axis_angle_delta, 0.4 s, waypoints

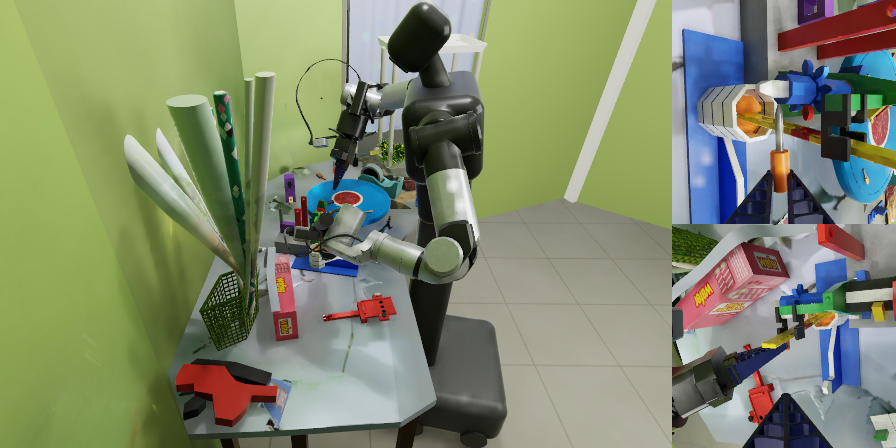R 283 50 272, 25 53 -81, -6 -83 -56, 0. L 288 150 135, 36 -68 -64, 1 -68 73, 11. Camera 58 1124 886, 17 -81 -57, -98 -20 0

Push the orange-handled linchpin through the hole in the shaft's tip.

left position: 0.5 0.0 -0.1; rotation: 0.02 0.74 -0.67 0.3; gripper: 0.0
